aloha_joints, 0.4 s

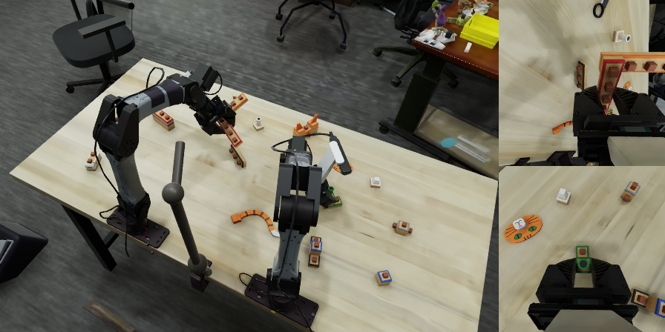R joints 20 98 59 -37 42 66, 361 -252 57, 40 -57 -72, -79 -61 4, 31. L joints -7 94 77 -45 15 -64, 403 153 138, 42 -30 -86, 69 -50 52, 31. Camera -382 -345 1064, 56 29 -78, 47 -88 0
[-0.118, 1.638, 1.350, -0.791, 0.254, -1.116, 0.33, 0.345, 1.717, 1.030, -0.638, 0.739, 1.153, 0.33]

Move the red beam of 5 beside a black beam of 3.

[-0.118, 1.638, 1.350, -0.791, 0.254, -1.116, 0.00, 0.353, 1.670, 0.983, -0.564, 0.765, 1.130, 0.00]
